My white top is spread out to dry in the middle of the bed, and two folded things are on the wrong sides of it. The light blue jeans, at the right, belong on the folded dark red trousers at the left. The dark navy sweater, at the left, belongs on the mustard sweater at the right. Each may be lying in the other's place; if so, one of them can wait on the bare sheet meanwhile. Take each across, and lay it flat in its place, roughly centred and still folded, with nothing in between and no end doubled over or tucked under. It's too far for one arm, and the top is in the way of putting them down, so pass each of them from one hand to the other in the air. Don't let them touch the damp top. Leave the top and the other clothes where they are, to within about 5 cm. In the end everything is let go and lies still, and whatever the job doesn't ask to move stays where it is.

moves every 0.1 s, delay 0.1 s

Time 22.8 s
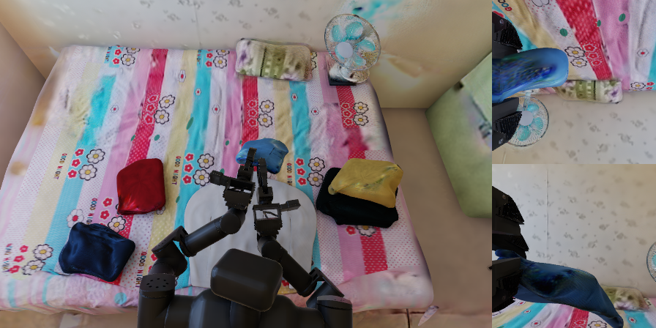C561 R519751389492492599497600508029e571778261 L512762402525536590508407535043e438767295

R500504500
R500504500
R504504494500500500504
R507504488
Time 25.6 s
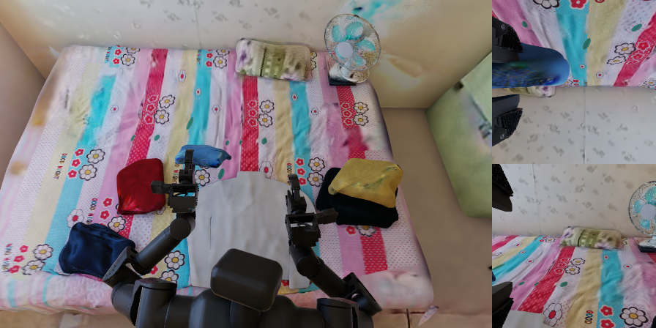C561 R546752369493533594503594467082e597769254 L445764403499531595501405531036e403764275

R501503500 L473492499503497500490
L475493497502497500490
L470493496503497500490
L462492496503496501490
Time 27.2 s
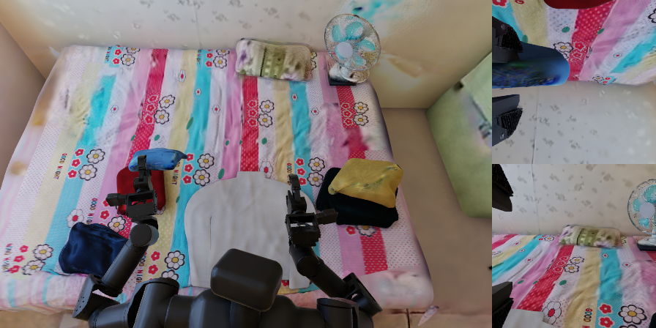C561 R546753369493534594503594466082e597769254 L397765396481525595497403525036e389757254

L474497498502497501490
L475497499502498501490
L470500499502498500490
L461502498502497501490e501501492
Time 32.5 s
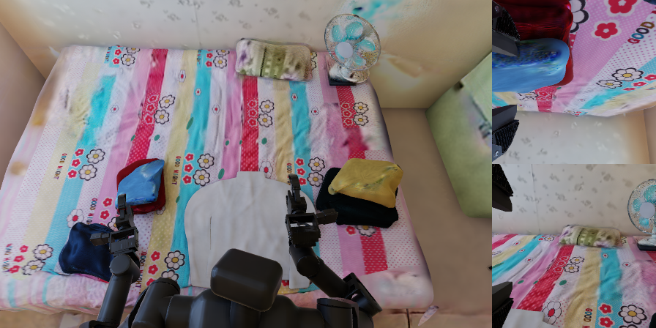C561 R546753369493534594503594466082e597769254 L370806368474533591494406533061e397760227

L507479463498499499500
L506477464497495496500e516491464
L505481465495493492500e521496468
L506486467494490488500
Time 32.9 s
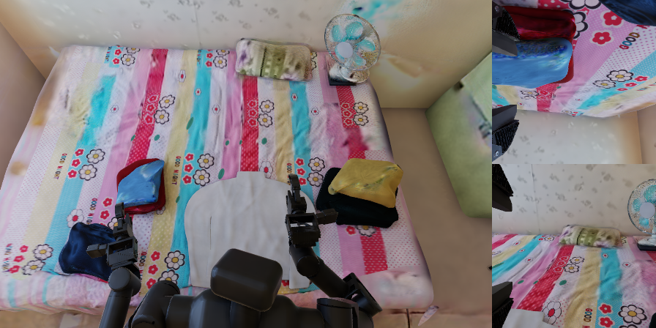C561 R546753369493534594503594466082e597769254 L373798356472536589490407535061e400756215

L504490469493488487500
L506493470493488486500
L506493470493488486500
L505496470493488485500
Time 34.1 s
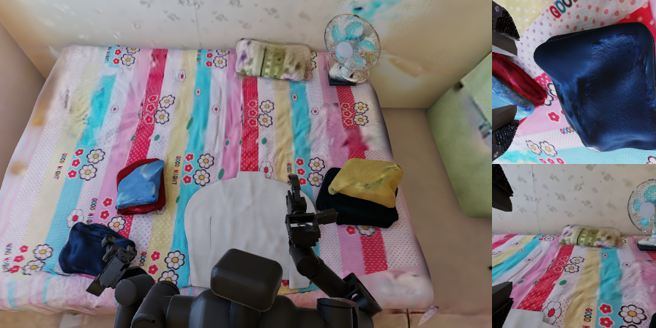C561 R546753369493534594503594466082e597769254 L378798318471578555423447535061e413758206

L500506485496494493500
L500505487497495494500
L500505488497495494500
L500504490498496495500
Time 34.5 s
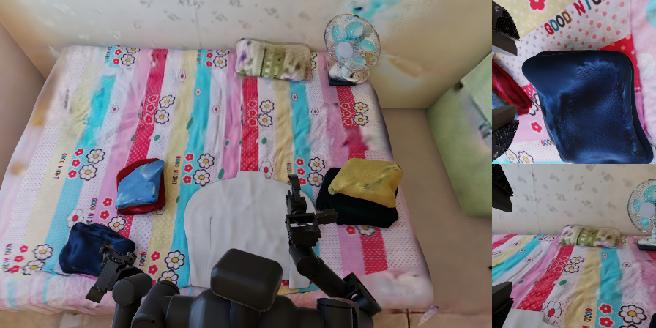C561 R546753369493534594503594466082e597769254 L378800311475584548415457530061e412758206

L501503492498497496500
L501503493498498497500
L500503495498498498500
L500504493498498497500e504503501
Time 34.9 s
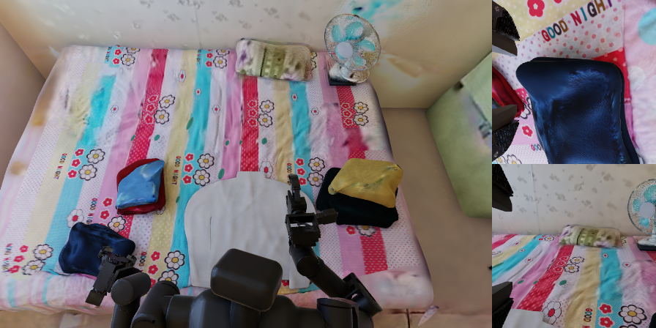C561 R546753369493534594503594466082e597769254 L378801309477586545412462527061e412758207

L501504492498498496500e505504501
L499504494499498498500
L499503497
L500503498
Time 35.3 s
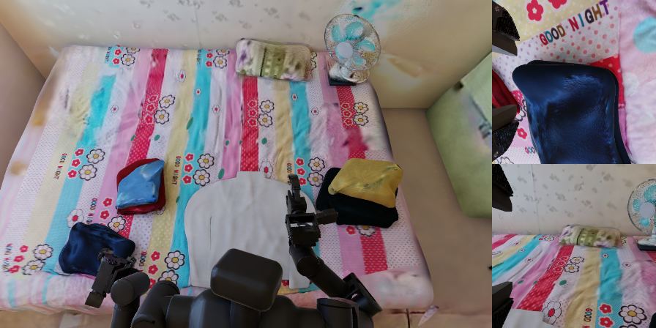C561 R546753369493534594503594466082e597769254 L378801307478587544410465526061e413759207

L500503498
L500502498
L500502498
L500502499
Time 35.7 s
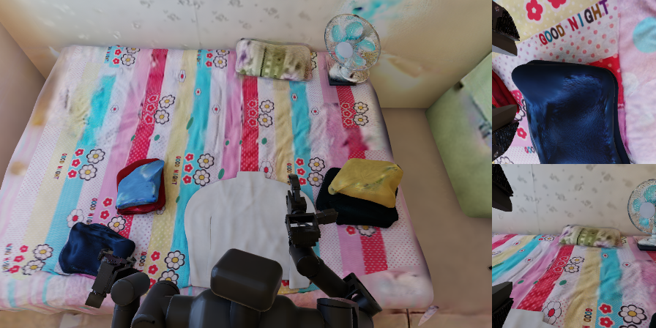C561 R546753369493534594503594466082e597769254 L378801307478587544410465526061e413759207

L500502499
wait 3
L500505499499500500500
L499509498498499500500
L498517497497499500500
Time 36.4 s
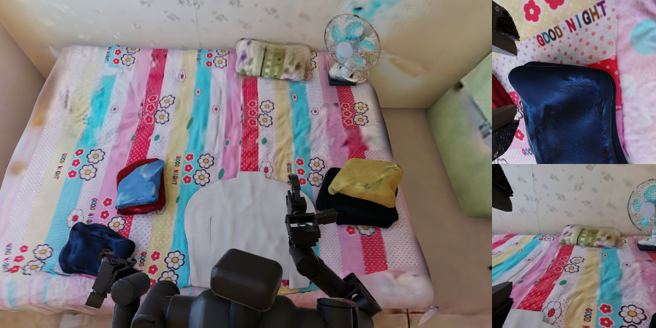C561 R546753369493534594503594466082e597769254 L378803306479588543410466526061e414759207

L497521498497499500500
L499515498
L500512500
L499513502499500500500
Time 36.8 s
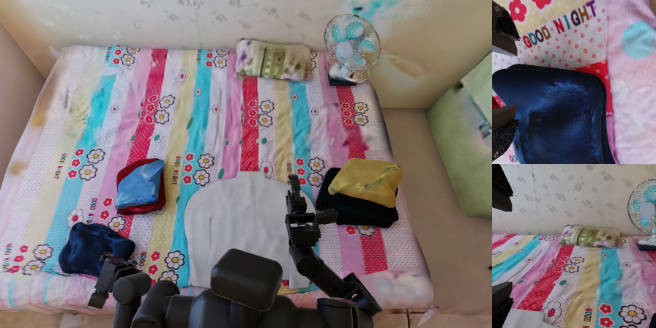C561 R546753369493534594503594466082e597769254 L377810305478589539410466526061e414760207

L499513502
L499507502
L499505503
L499506504
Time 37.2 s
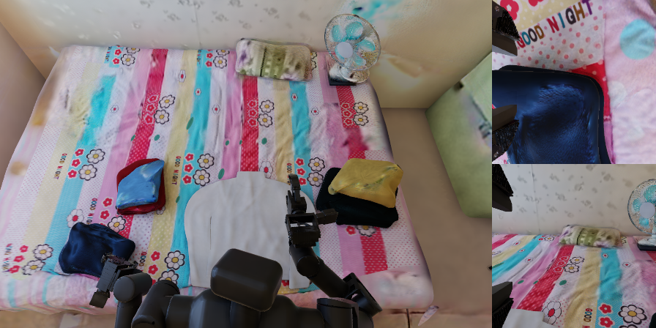C561 R546753369493534594503594466082e597769254 L377814305478590538409467526061e415761208

L499507504
L499506503
L500505503
L500505504
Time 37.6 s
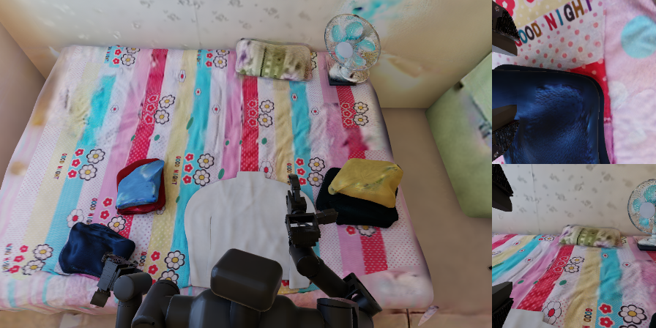C561 R546753369493534594503594466082e597769254 L376816306478590538409467526061e416762209

L500503503500500500460
L500501502500500500460
L500499501500500501460
L500500501500500500464
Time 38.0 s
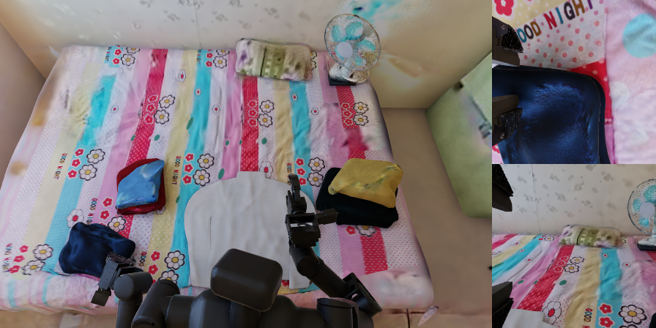C561 R546753369493534594503594466082e597769254 L376817307477590538410466526030e416763210

L501501500500500500476
L500500500500500500487
L500500500500500500490
L500500500500500500490
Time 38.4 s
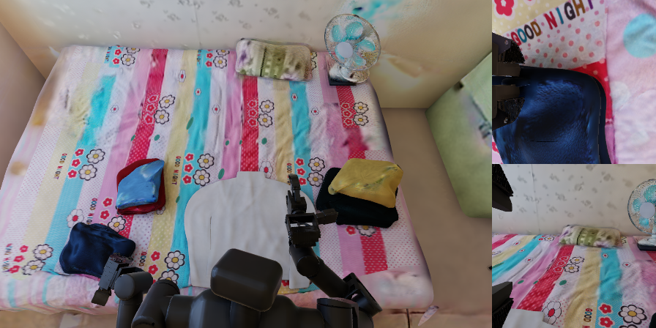C561 R546753369493534594503594466082e597769254 L376817307478590538410466526010e416763210

L500500500500500500490
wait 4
L498493501501500502490
L496486502502500504490
L493474503503501508490
L491465505504501511490
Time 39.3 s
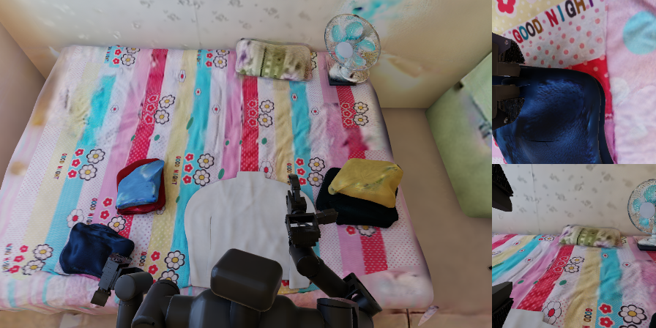C561 R546753369493534594503594466082e597769254 L375815307476589538410464526010e416762209

L494472505503501509490
L494472505503501509490
L492466505503501511490
L492467505504501510490e499500501
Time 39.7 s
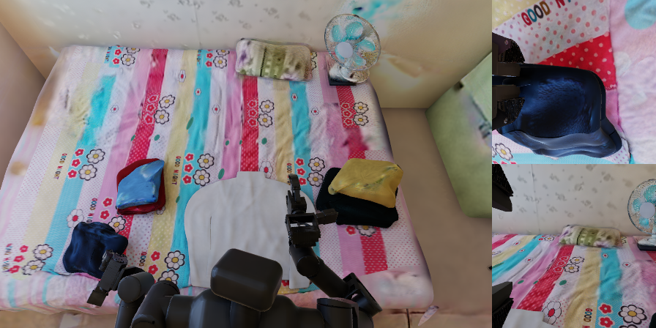C561 R546753369493534594503594466082e597769254 L372805308465584542415452524010e413760208

L494469505504501509491e505504500
L493466506504501510491
L494468507504501510491
L496469509504503510491e506504500
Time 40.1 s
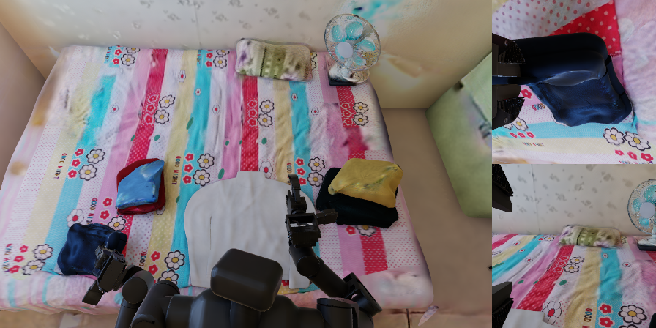C561 R546753369493534594503594466082e597769254 L368789309452575546425438522009e411759208

L496466511504505511491e510506499
L495468511505504511491
L495467512505504511491
L496465513505505512491
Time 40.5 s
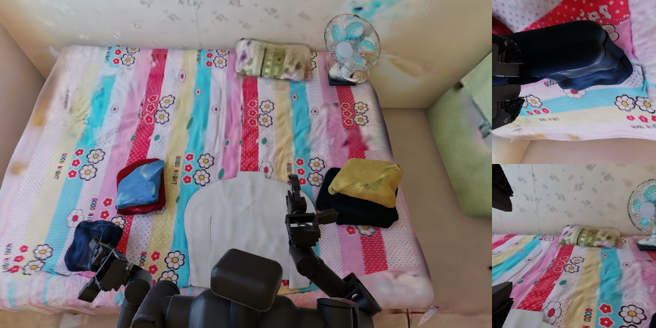C561 R546753369493534594503594466082e597769254 L366778313444564552436426523010e412759208

L496465513505506512491
L496465513504506512491
L496464513504506512491
L496464513505505512491
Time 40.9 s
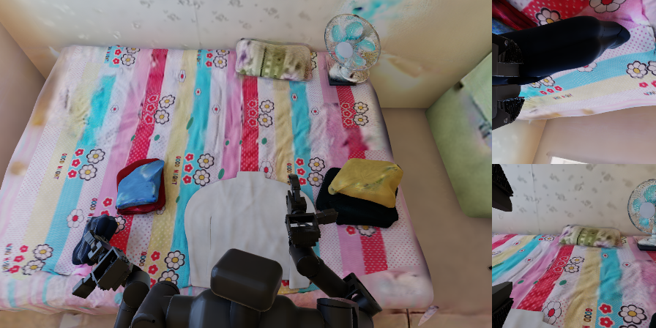C561 R546753369493534594503594466082e597769254 L364765318439552560450416523010e410757207

L496465513505505512491e499498498
L496462514505506513491e500497497
L495463511506505512491
L497463512506505512491
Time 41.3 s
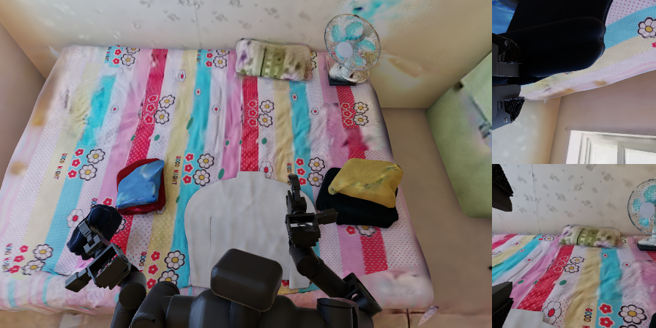C561 R546753369493534594503594466082e597769254 L362753324437539567467408521010e409755206

L499462513506506513491
L501467512505506511491
L512474514505508508491
L523477518506511508491
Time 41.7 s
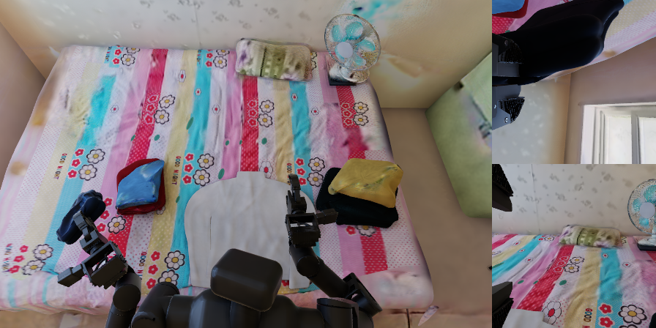C561 R546753369493534594503594466082e597769254 L362741329438525574482403517010e408753205

L521481514505509506491e507501496
L523488511505508503491e509503496
L529489514506510502491
L536490516506512502491
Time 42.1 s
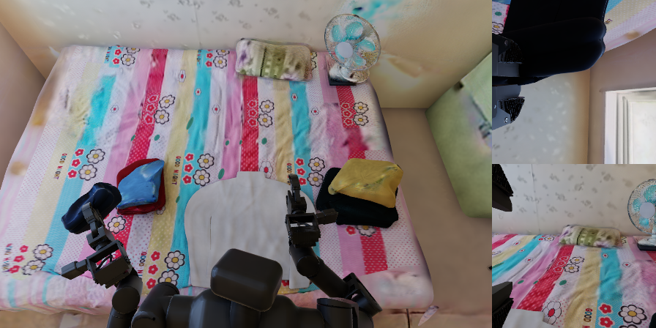C561 R546753369493534594503594466082e597769254 L371737335447516583490401513010e410753203

L523493509504508502491
L523494510503508502491
L529492513504510502491
L536491516506512502491
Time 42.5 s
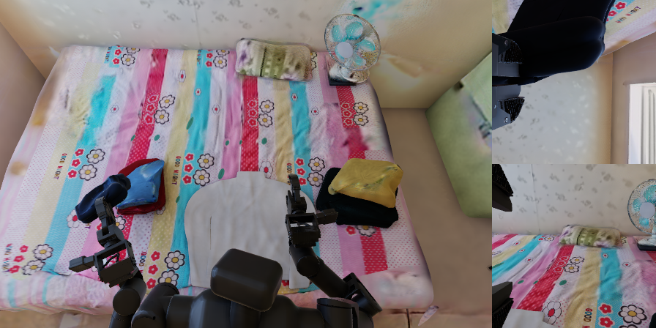C561 R546753369493534594503594466082e597769254 L382735340459511590493401509010e411752201

L524492510504508502491
L523494510504507502491
L530492514505510502491
L537491517505512502491
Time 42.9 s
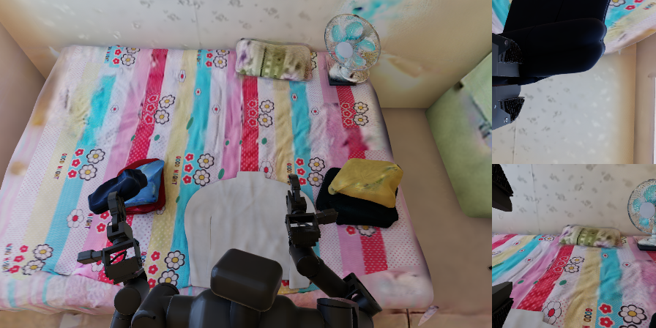C561 R546753369493534594503594466082e597769254 L392734345470506595496400505010e410752202

L523492510504508501491
L523493510504508501491e500506506
L529492513505510502491e499508510
L535490516507511502491
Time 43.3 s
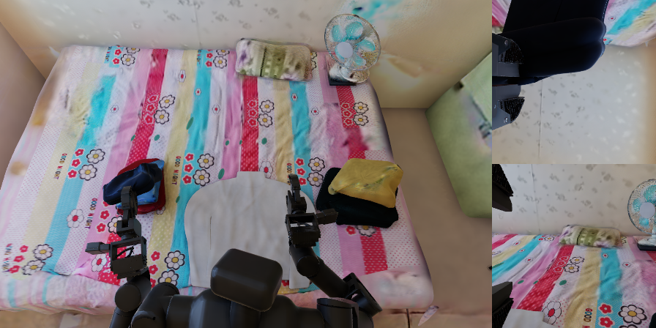C561 R546753369493534594503594466082e597769254 L403733350483501599498400501010e408753204

L522491510505507502491
L523494509503506501491
L530494512504507501491
L538494514504509501491e501517520
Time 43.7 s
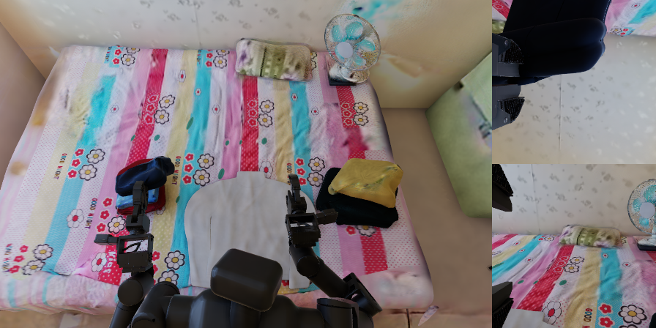C561 R546753369493534594503594466082e597769254 L414732355494497600499400497010e406755209

L525494509503506501491e506514513
L523495508503503500491
L529498510503503500491
L538499511502504500491
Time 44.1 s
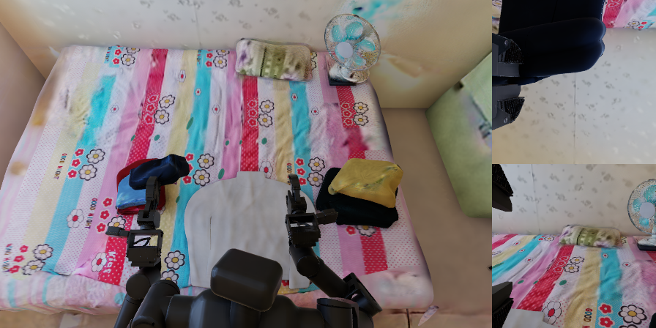C561 R546753369493534594503594466082e597769254 L423732359500495600500400495010e407760214

L525496507502503500491
L525495507502503500491e513516515
L530497509502503500491e519520519
L537498511502503499491
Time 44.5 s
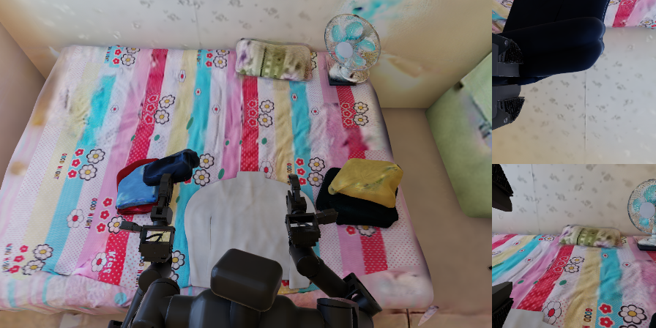C561 R546753369493534594503594466082e597769254 L436734363505495600500400495010e411767222

L525496507502502499491
L525496507502502499491
L529497509502502500491
L536498511502504499491
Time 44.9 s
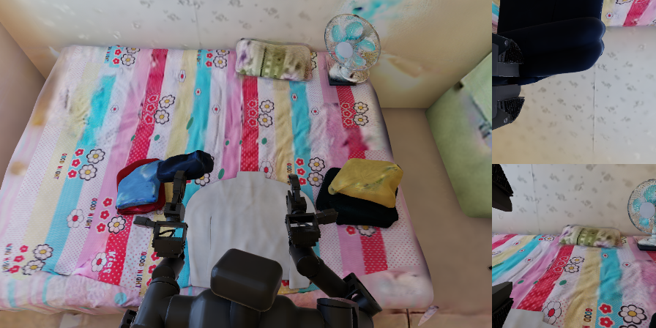C561 R546753369493534594503594466082e597769254 L447736367508494600500400494009e417773228

L524496507502503499491
L524496507502502500491
L530497509502502500491e508507521
L537498510502503499491e509508525
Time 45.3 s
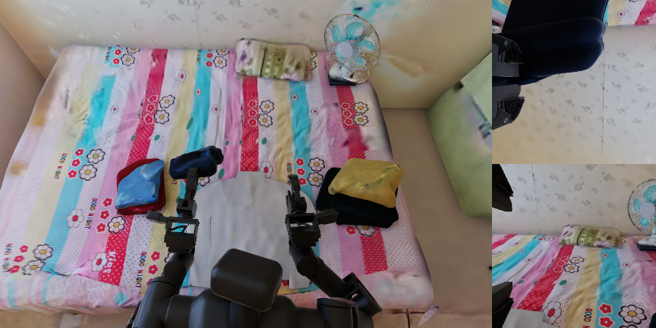C561 R546753369493534594503594466082e597769254 L458737371511494599500400494009e422776235

L525496506502503500491
R497497500500500501500 L524496507502503500491
R493495501500501503500 L529497509502502500491
R490493501500501503500 L537498510502503499491
